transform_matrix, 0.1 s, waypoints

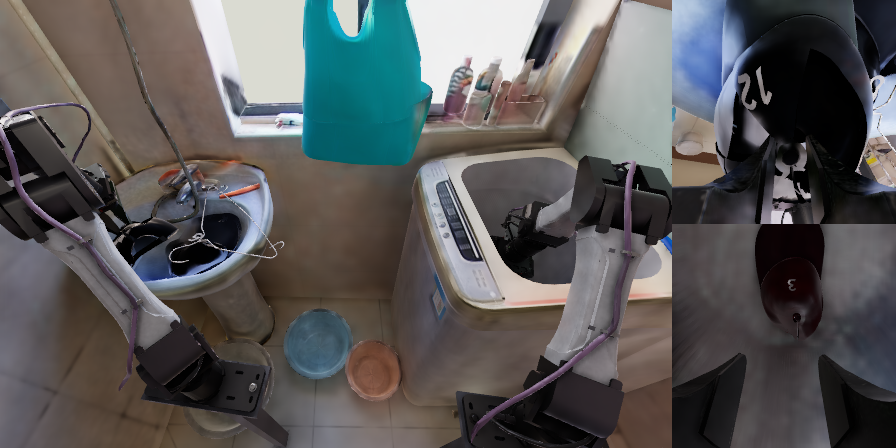R 416 -391 307, 32 -1 -95, -13 -99 -4, 60. L 274 578 562, 18 -9 -98, 65 -74 19, 24. Camera -107 5 1034, 68 11 -73, 13 -99 -3
right matrix: 0.938 -0.132 0.320 0.416 -0.137 -0.991 -0.006 -0.391 0.318 -0.038 -0.947 0.307; gripper: 0.060
left matrix: 0.739 0.650 0.176 0.274 0.670 -0.737 -0.093 0.578 0.069 0.186 -0.980 0.562; gripper: 0.024

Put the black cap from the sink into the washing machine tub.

right matrix: 0.940 -0.133 0.315 0.415 -0.138 -0.990 -0.005 -0.391 0.313 -0.039 -0.949 0.344
left matrix: 0.730 0.654 0.198 0.255 0.678 -0.731 -0.082 0.569 0.091 0.194 -0.977 0.592; gripper: 0.000
